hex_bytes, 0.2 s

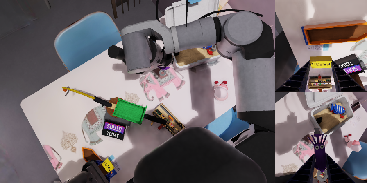R 104 780 311, 38 88 29, 92 -33 -23, 28. L -135 939 -105, 26 94 21, -63 0 78, 50. Camera 1014, 0 97 24, 100 0 0

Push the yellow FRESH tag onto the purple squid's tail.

69A7236189768404E4E1489786A702799806719A74
